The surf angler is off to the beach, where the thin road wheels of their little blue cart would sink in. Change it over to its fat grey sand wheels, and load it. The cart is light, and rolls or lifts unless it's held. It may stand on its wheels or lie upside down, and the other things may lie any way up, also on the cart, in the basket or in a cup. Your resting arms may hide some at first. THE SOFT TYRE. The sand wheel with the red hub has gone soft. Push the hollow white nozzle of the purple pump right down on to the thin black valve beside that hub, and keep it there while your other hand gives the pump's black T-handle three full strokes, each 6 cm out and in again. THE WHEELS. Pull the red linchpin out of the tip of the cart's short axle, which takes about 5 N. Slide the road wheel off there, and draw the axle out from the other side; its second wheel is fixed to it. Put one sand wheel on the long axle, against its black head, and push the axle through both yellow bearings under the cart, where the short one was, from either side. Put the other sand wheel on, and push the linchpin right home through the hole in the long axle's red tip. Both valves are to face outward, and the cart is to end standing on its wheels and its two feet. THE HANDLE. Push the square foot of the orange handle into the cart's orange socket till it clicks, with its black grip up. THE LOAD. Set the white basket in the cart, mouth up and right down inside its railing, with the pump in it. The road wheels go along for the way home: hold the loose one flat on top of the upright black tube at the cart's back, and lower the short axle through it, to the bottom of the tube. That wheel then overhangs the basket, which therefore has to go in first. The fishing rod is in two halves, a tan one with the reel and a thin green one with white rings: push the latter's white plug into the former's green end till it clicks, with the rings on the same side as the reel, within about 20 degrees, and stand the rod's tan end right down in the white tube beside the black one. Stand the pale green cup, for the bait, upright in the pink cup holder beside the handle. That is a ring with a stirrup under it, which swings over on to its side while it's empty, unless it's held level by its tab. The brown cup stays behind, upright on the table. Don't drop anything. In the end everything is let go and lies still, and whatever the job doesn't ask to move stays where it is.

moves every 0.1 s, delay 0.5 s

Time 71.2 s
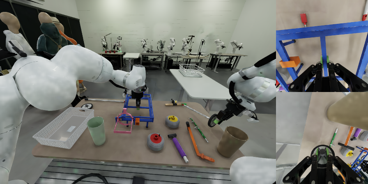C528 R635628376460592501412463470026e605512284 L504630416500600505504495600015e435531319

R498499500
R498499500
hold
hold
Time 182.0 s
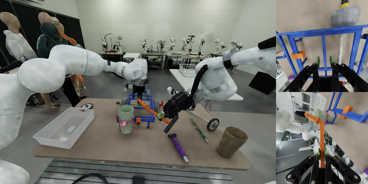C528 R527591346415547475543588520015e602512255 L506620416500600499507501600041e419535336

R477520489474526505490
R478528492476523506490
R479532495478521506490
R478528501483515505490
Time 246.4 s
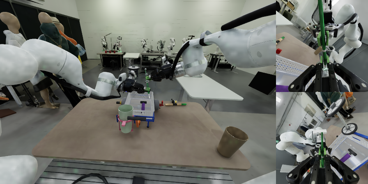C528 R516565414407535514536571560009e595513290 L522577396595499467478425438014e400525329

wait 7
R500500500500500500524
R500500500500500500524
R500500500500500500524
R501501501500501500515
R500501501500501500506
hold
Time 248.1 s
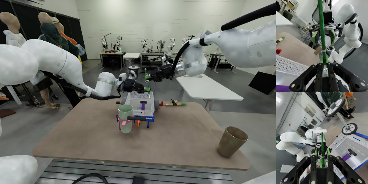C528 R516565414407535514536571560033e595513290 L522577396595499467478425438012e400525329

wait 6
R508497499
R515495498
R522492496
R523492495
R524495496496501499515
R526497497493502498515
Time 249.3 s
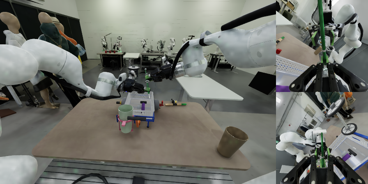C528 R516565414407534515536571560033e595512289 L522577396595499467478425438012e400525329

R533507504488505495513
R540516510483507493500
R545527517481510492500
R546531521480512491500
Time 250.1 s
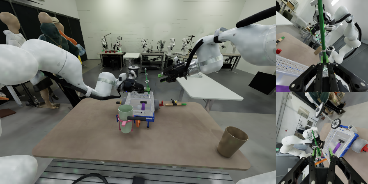C528 R540566415412544517547579540048e598512287 L522577396595499467478425438012e400525329

R538533524481525489500
R536533523480527489500
R533533521481528489500
R531532521482529489500
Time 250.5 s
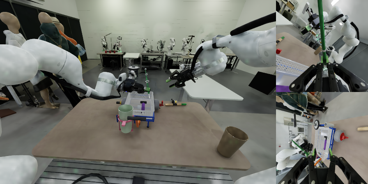C528 R560581425424561522563578502048e600514294 L522577396595499467478425438012e400525329

R528531519483529489500
R527530518484528489500
R526532518485528488500
R527534518485528488500
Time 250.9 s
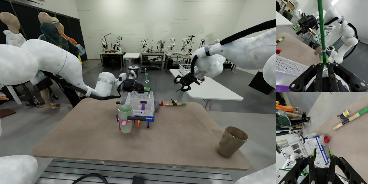C528 R576595434444579527565561456048e601516301 L522577396595499467478425438012e400525329

R526537518487525488500
R526537518489522489500
R523533515493517491500
R519528513495511493500
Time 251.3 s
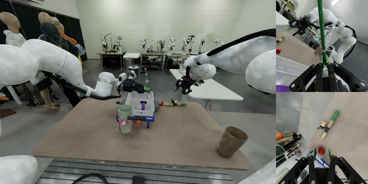C528 R588609441469592525544537418048e600520310 L522577396595499467478425438012e400525329

R514519509498506496500
R511513507499504497500
R504505503
R501501501
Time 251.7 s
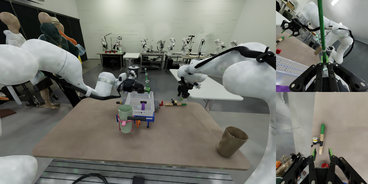C528 R599624448491598515515516403048e597529322 L522577396595499467478425438012e400525329

hold
hold
hold
hold
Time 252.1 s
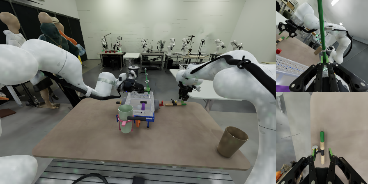C528 R604632451497599513507513401048e596534328 L522577396595499467478425438012e400525329

hold
R500507501
R500514502
R500520504
R500520504
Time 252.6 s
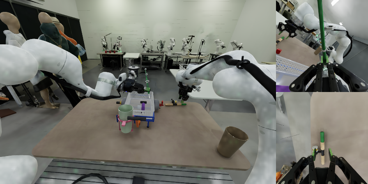C528 R604632451498599513507513401048e596534328 L522577396595499467478425438012e400525329

R500517503
R499515503
R499511503
R500509503
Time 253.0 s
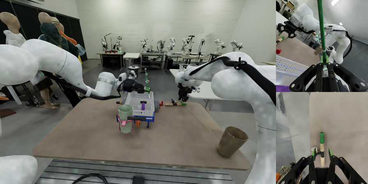C528 R604636451498599512507512401048e596535329 L522577396595499467478425438012e400525329

R500504502500500500460
R500501501500500500460
R500499501500500500460
R500499500500500500464
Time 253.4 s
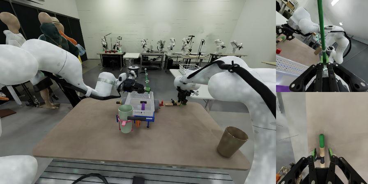C528 R604643452499599512507512401048e595538332 L522577396595499467478425438012e400525329

R500500500500500500473
R500500500500500500479
R500500500500500500479
R500500500500500500480
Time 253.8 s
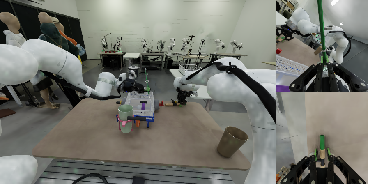C528 R604645453499599512507512401032e595539333 L522577396595499467478425438012e400525329

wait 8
R500492500 L502494504503498499490
R500484500 L504487508505497497490
R499475499500498501490 L506471511508495496490
R499474498499496501490 L507461513510495495490
R494470494499488504490 L507447514511494496490
R488466491499481507490 L507441514510495496490
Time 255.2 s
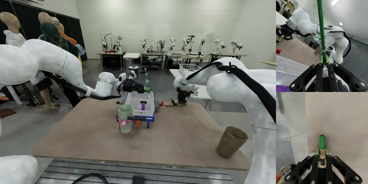C528 R604645453499599512507512401021e595539332 L522577397595499468478425437012e400525329

R479461484501473511490 L506441514509495496490
R473461480503467513490 L506445513509496495490
R469467477506466514490 L506458514509495495490
R470470476508466514490 L506467514509495496490
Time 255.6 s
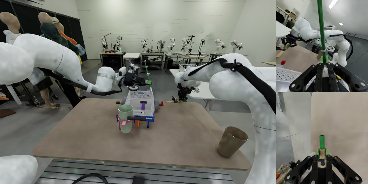C528 R603635452497599512513512402021e596536330 L525563401596497474478436426012e400522325

R470474477510466514490 L507490514510495496490
R471475478512467514490 L507505515510495495490
R472477479515468513490 L507523515509495495490
R472478478517469513490 L507528513509495496490
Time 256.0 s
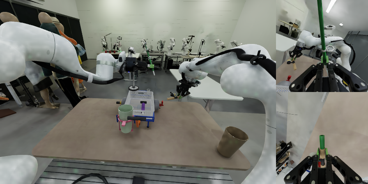C528 R593619446477597509550520416021e600530323 L527539407598495480480449416012e402520320

R472479478519470513490 L506517510508496497490
R474480479520471513490 L505506509506497497490
R475481480522472513490 L502498506503498498490
R475481480523473513490 L501499502
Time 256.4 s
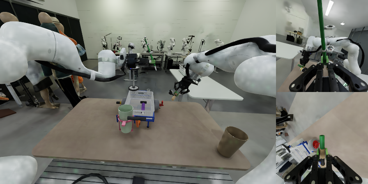C528 R581608437454589506578544456021e602524316 L529537413599491487485464408012e402521322

R475481480525475512490
R475481480526476512490
R474479479527477512490
R475478479528478512490
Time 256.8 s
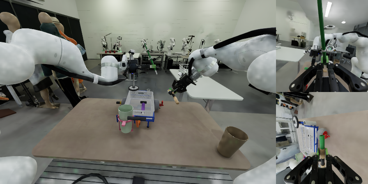C528 R569599428436576505576564509021e603520309 L531543417599489491488474404012e403523326

R475477480527481510490
R475476479526483509490
R477478481521487507490
R481481484515491506490
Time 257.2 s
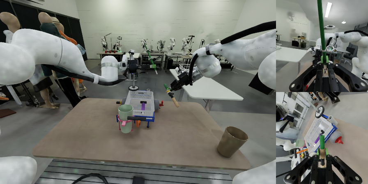C528 R557590420421562503551562560021e603517303 L531543417599488491489475404012e403523326

R486487489510495504490
R489491492506497503490
R496497496
R499499499
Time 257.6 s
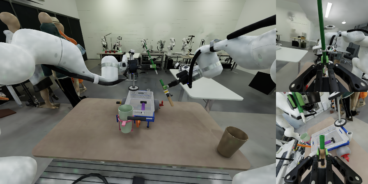C528 R546580412412548501521536591021e601514296 L531543417599488491489475404012e403523326

hold
hold
L502503499501501501490
L504505498501502502490
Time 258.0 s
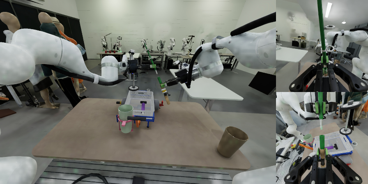C528 R541575408410543501512525596021e600513292 L531543417599488492489475404012e403523326

L505505498501502502490
L504504500
L503506500
L503506500
L503506499
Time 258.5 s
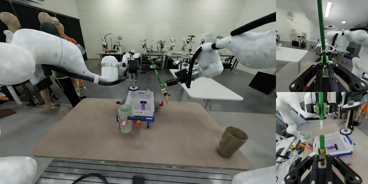C528 R541575408410543501512525596021e600513292 L532543416599489491488475404012e403523326

L503505499
L503506499
L503506500
L503506500
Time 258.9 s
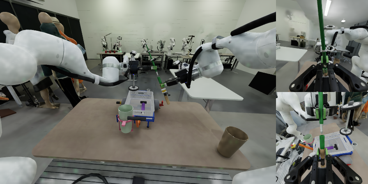C528 R541575408410543501512525596021e600513292 L533545416599490489487476404012e404524327

L503506499
L504506499
L504506499
L504506499
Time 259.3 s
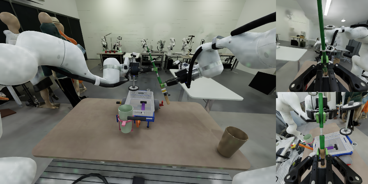C528 R541575408410543501512525596021e600513292 L534548415599491489487476404012e404524327

L503506499
L503507498
L504508498
L505509498
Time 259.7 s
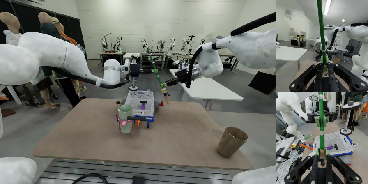C528 R541575408410543501512525596020e600513292 L535550414599491489487476404012e404525328

L504508498
L503507499
L504509498
L505511497
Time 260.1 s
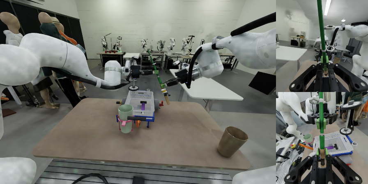C528 R541575407410543500512525596020e600513292 L536552414599490490487476404012e404525328

R499498500 L505510497
R498497500 L504509497
R497496501 L504508497
R497496501 L504508497
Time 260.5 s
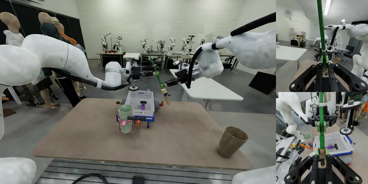C528 R541575407410543501512525596020e600513292 L537554413599490490487476404012e405525329

R497496501 L504508497
R497496501 L504508497
R497496501 L504508497
R497496501 L504508497
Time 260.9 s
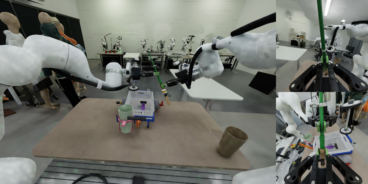C528 R542576407410544501513525596020e600513292 L537554413599489490487476404012e405526329

R497496501 L504508497
R497496501 L502504499
R497496501 L501500501500499500490
R497496501 L501501501500499500524
R498498499 L501503500500500500524
R498500499 L502505499500500501523
R503504500 L501501500500500500514
R504504500 L500499501500500500505
R502502500
L500500501
hold
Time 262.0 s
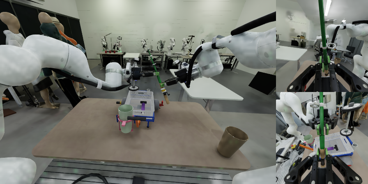C528 R540574408409542500512525596020e600513292 L537554413599489490488476404025e405525329

hold
hold
hold
hold
